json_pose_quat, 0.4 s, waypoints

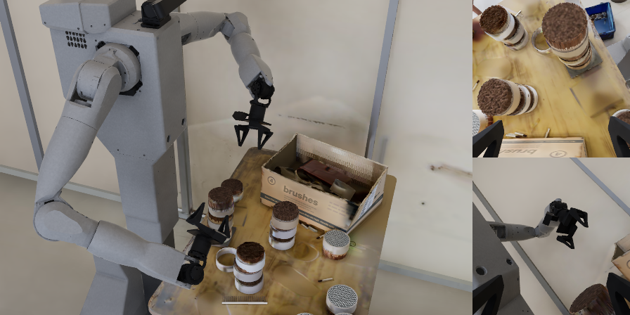R 372 -223 281, 4 86 51, 72 33 -61, 90. L 373 124 329, -1 -62 -79, -90 35 -26, 90. Camera 898 -1445 1403, -29 77 -56, 94 35 0
{"right": {"position": [0.372, -0.223, 0.281], "rotation": [0.795, -0.464, -0.179, -0.346], "gripper": 0.090}, "left": {"position": [0.373, 0.124, 0.329], "rotation": [0.176, 0.501, -0.802, 0.274], "gripper": 0.090}}

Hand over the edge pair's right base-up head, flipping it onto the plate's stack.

{"right": {"position": [0.371, -0.221, 0.280], "rotation": [0.795, -0.464, -0.180, -0.346], "gripper": 0.089}, "left": {"position": [0.370, 0.125, 0.327], "rotation": [0.179, 0.502, -0.801, 0.271], "gripper": 0.089}}
